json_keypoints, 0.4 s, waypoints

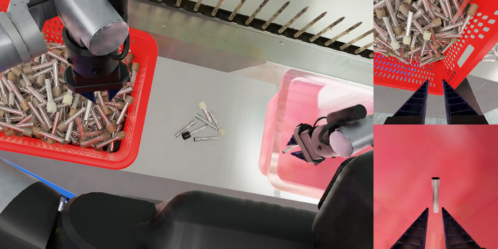R 262 -309 36, 0 0 -100, -78 -63 0, 28. L 254 276 238, -20 -7 -98, 34 -94 0, 30. Camera 98 208 966, 18 -18 -97, 16 -96 21
{"right": {"points": [262.2, -309.0, 155.6, 280.9, -293.6, 35.6, 243.3, -323.8, 35.6]}, "left": {"points": [277.2, 284.7, 355.7, 262.1, 253.0, 238.3, 245.1, 299.6, 238.4]}}

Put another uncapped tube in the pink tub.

{"right": {"points": [261.8, -309.6, 165.5, 281.3, -293.8, 45.5, 241.9, -324.9, 45.5]}, "left": {"points": [277.1, 284.7, 355.6, 262.1, 252.9, 238.2, 245.0, 299.9, 238.3]}}
